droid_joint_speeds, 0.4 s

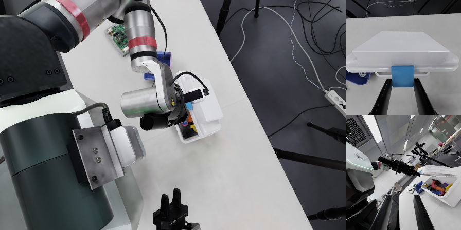R joints 16 -47 27 -90 14 -77 -19, 115 -157 261, 40 88 25, 70 -11 -71, 42. L joints -74 49 -82 -135 32 89 -12, 260 91 223, 37 -2 -93, -7 -100 0, 43. Camera 182 -23 918, 6 14 -99, 91 -40 0

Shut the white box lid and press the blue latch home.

[0.00, 0.00, 0.00, 0.00, 0.00, 0.00, 0.00, 0.51, 0.09, -0.04, -0.09, 0.03, -0.08, -0.05, -0.05, 0.53]
